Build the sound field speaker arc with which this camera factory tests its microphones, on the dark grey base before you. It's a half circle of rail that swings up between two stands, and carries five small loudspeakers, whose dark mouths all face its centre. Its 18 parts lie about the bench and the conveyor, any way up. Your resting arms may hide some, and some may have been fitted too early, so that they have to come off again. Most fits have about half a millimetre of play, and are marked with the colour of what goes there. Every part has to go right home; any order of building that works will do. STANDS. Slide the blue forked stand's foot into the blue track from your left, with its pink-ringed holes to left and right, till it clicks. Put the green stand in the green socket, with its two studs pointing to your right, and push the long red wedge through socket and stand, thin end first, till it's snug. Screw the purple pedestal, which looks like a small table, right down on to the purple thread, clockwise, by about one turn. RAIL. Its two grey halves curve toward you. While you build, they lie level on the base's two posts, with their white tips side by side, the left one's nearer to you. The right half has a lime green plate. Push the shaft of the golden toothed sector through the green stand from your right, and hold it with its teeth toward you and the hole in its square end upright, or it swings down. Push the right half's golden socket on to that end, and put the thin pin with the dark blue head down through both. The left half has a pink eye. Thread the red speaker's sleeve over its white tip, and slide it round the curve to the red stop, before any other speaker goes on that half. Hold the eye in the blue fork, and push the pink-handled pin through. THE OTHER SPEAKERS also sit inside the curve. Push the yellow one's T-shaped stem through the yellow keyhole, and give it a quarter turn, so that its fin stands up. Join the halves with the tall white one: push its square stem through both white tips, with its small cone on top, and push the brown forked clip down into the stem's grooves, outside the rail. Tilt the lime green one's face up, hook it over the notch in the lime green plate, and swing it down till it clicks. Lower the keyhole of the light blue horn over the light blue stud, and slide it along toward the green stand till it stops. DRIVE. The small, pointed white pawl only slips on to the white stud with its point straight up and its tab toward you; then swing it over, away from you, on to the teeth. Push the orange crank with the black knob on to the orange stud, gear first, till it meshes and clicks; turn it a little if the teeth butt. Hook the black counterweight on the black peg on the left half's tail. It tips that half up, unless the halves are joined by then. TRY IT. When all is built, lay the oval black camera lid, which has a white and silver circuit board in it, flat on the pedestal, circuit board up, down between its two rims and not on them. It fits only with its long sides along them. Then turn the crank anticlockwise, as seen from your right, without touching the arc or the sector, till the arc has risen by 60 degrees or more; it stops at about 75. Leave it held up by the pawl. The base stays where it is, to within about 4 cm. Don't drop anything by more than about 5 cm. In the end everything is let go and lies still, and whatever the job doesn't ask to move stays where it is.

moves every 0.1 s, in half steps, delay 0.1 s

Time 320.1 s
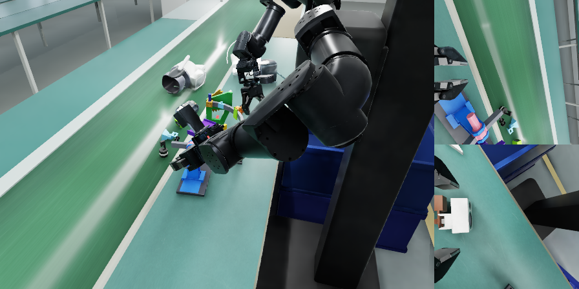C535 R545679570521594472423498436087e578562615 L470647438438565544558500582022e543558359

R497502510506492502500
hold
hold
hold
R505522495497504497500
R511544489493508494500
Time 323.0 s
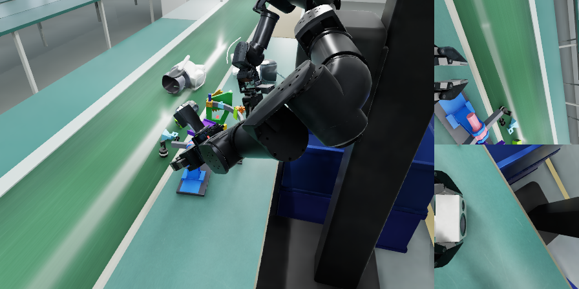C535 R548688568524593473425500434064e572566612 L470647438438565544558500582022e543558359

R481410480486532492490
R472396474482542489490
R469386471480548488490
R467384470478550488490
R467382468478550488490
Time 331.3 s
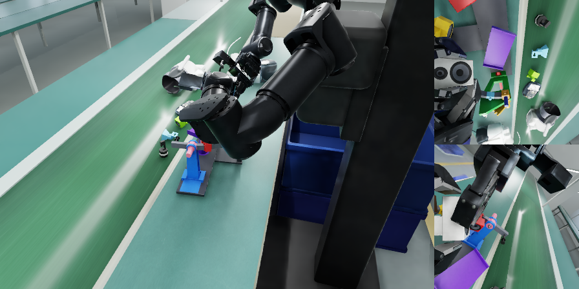C535 R506637508453545424449556565075e567563611 L502638507497576565527438574044e510585387

R506462547511498497500 L485492500498488493490
R501460542525502499500 L481490501499482489490
R490454522533500501500 L479486500499476487490
R481454507539498502500 L477486500498474485490
R478450496544492506500 L475484499497470481490
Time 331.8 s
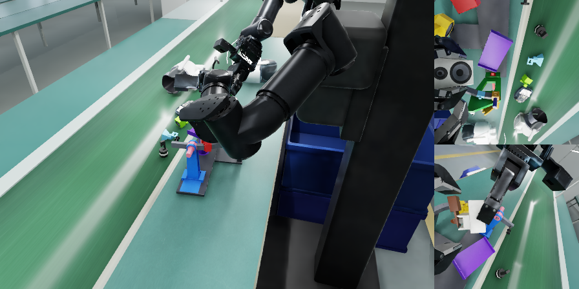C535 R508631517457561434451546574075e574553614 L497635507494577563509438578044e510586387

R482448491548490507500 L471482500497468481490
R480448488553488512500 L472480503497466481490
R481450485554484515500 L472478503498464479490
R483454485553482519500 L472476503498462477490e501524519
R481458486552480523500 L470476502498462477490e499528525
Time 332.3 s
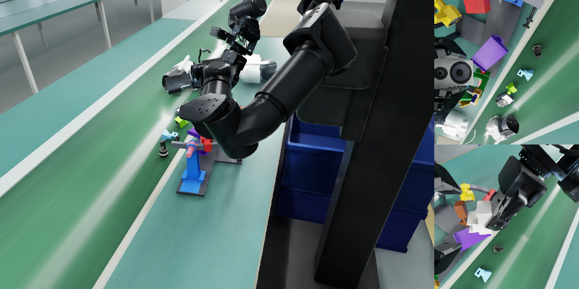C535 R503621517455582464444506583075e558536605 L489631507489581558473442577044e509588390

R482468491549480524500 L476478506500464479490
R481472495545480525500 L476478506499466481490
R481478501539482523500 L482480505499470481490
R479480507533482524500 L480480505498472483490
R479482509527484522500 L484482506500478485490
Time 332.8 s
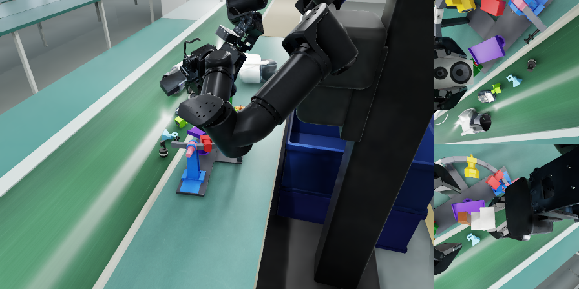C535 R498614516442581488436463567075e546521589 L482626507487584552440452563044e507593397

R483486510522486518500 L484482506501480488490e494516529
R492494506514492510500 L491490502500488494490e499514518
R501498504505498504500
hold
hold
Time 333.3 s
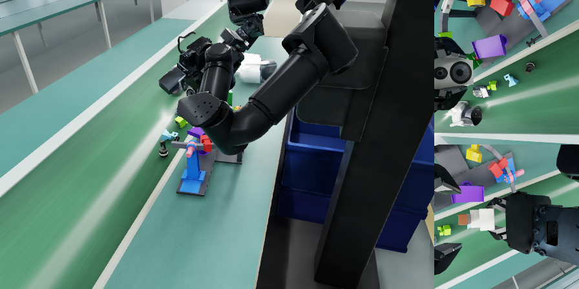C535 R495611517434575494436448557075e544518584 L479623507487585551430456556044e506595402

hold
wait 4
R494506500499498498462
R489512501497496497462
R485514502496498499473
R489516503497498497491
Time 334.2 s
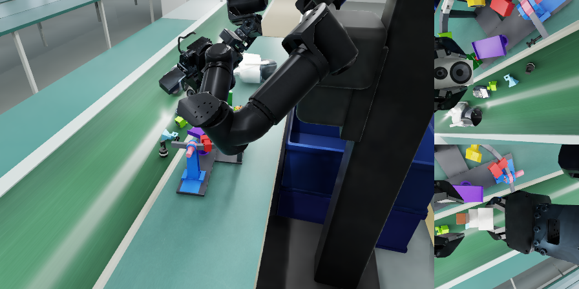C535 R494612518435575491434449556043e544519585 L479623507487585551430456556044e506595402

R487516501497498497500
R485516502496498499500
R483522502
R482528499
R485526496
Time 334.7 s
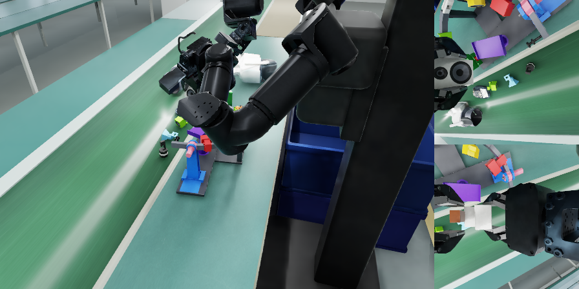C535 R490616518435575488433451556038e543522587 L479623507487585551430456556044e506595402

R489520495
R493514496
R494512498
R497508497
R499504498
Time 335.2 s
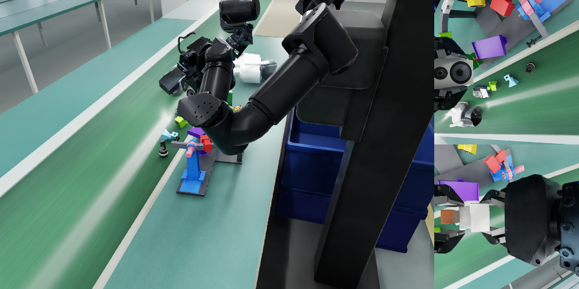C535 R488620517435575488433451556038e540524585 L479623507487585551430456556044e506595402

hold
hold
R501502498501500498471
R501502498501500498471
R500500500500498500480
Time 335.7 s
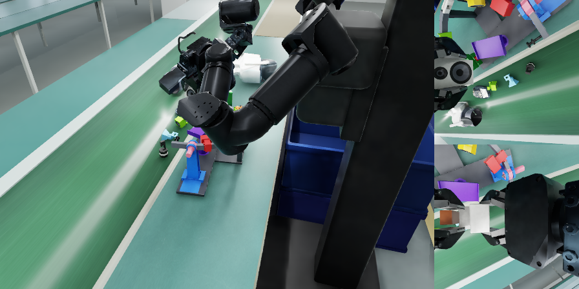C535 R488620517436576488433452556024e540524585 L479623507487585551430456556044e506595402

R500498500500500500490
R500498500500500500490
R500498500500500500490
hold
hold
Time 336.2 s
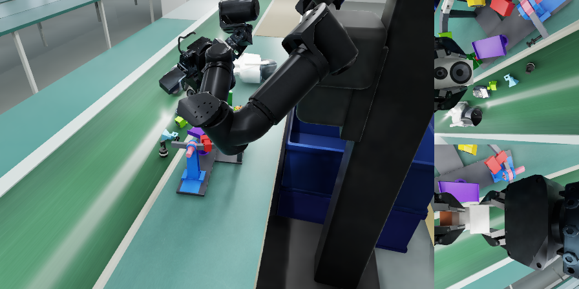C535 R488620517436576488432452556020e540524585 L479623507487585551430456556044e506595402

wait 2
R500496500
R502494499
R504490499
R507486498
R507486498
R506486500
R506488500
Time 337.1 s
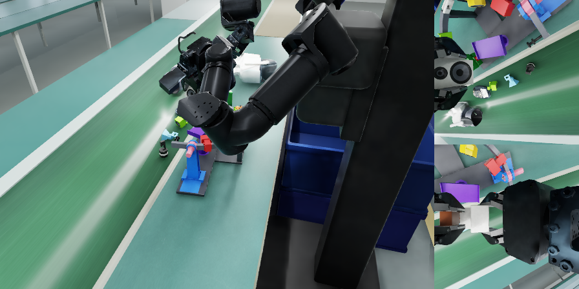C535 R489618517436576488432452556020e541523585 L480623507487585551430456556044e506595402

R506488500
R506488500
R506490500
R508492500
R509490498
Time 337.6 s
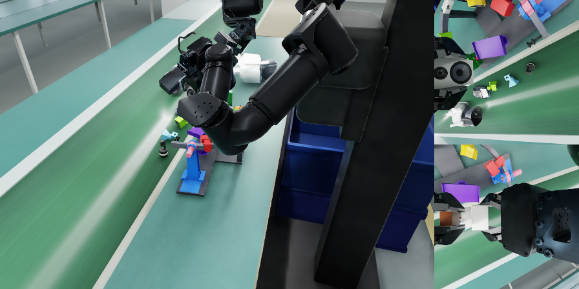C535 R490615517436576488432452556020e543521586 L480623507487585551430456556044e506595402

R509490498
R509488498
R508492500
R504496501
hold
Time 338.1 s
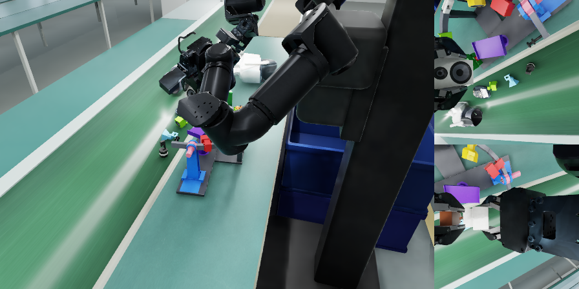C535 R492612516436576488432452556020e544519586 L480623507487585551430456556044e506595402

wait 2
R512488501
R522474502
R529462506
R532458513
R525486546495506503490
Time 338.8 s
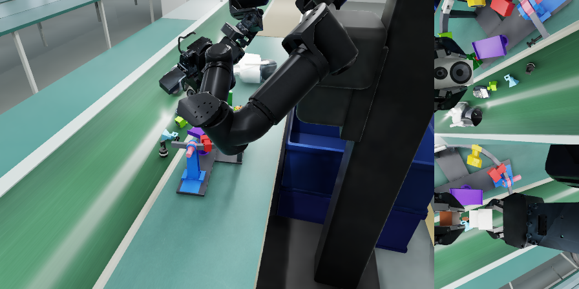C535 R497608517437577488432452556020e550518589 L480623507487585551430456556044e506595402

R516514577491510504490
R522544608488514499490
R527552620486516498490
R529554626484520498490
R530552624484520498490
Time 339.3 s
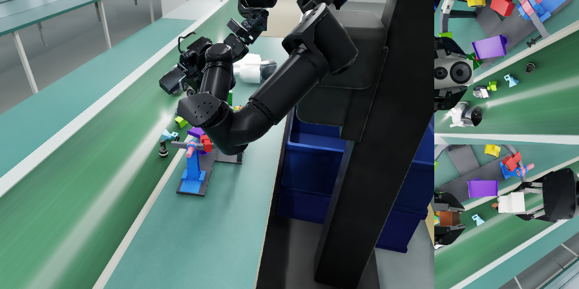C535 R501613540433573487438455564020e572531607 L480623507487585551430456556044e506595402

R525546619484518498490
R523542612484518500490
R517536598485518502490
R516532583487516503490
R517532575489514501490
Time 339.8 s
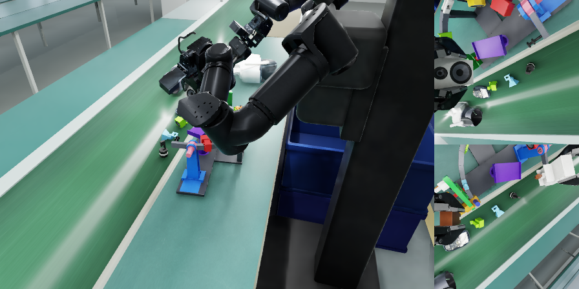C535 R506623567431572488446461575020e610563614 L480623507487585551430456556044e506595402

R519534574488514499490
R517530559490510497490
R514524547494508498490
R508514525
R506508510
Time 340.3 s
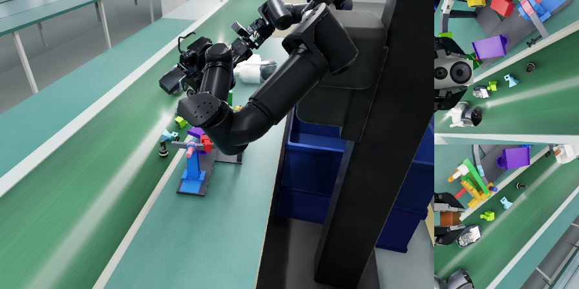C535 R509628582430571488452466581020e625574607 L480623507487585551430456556044e506595402

hold
hold
hold
L479498480498496508490
L457494459494490513490
L436488439492484521490
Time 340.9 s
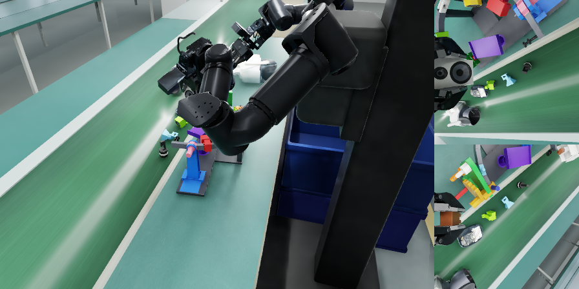C535 R509629582430571488453467582020e626574606 L477623505483586549430455555044e506594400

L425482427491482526490
L412482412488478530490
L404480405487476532490
L402478398487476534490
L403478394485476533490
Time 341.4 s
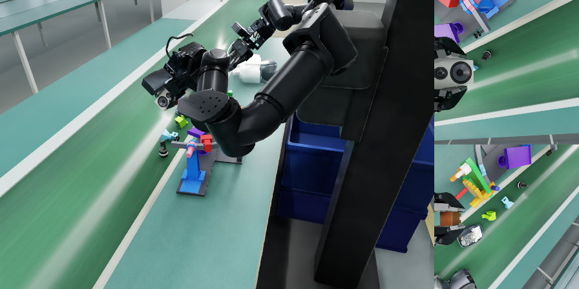C535 R509629582430571488453467582020e626574606 L455619484454582535434443548044e509586389

L419470388479478532490e523480461
L431460381474480532490e525478461
L442456378471482531490
L446454373468480533490
L449450376468482533490
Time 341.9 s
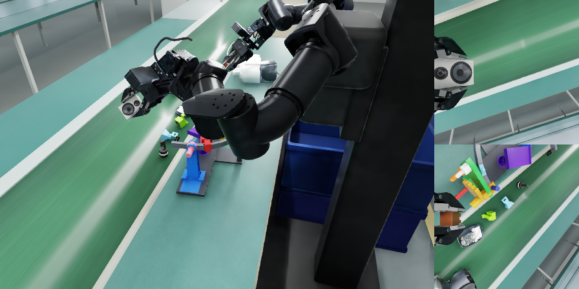C535 R509629582430571488453467582020e626574606 L436610454427568508444434550044e515579379

L451450377466482532490
L459436379460484533490
L468426383456484531490
L476412390454486533490
L483408396452488532490
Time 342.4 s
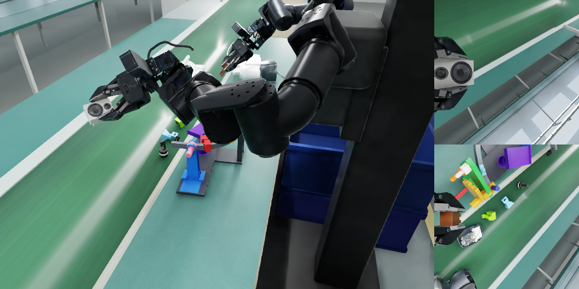C535 R509629582430571488453467582020e626574606 L426593424412540477455439566044e522570370

L488406401450488532490
L489406404450488532490
L495408426448490529490
L500412446447492527490
L506414464447494527490
